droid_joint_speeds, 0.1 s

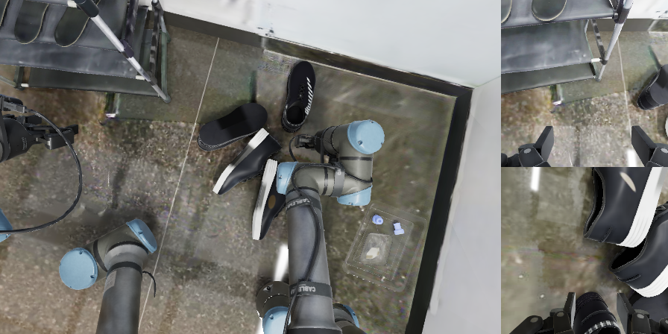R joints -76 -101 -109 -54 105 -175, 540 -239 149, 0 28 -96, -17 95 28, 50. L joints -46 -54 -110 -86 72 39, 374 359 422, 47 -2 -88, 1 -100 3, 88. Camera 336 -112 1079, 9 3 -100, 27 -96 0

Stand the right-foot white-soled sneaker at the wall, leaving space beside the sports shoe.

[-0.22, 0.00, -0.12, 0.11, 0.38, -0.81, 0.42, 0.00, 0.00, 0.00, 0.00, 0.00, 0.00, 0.00]
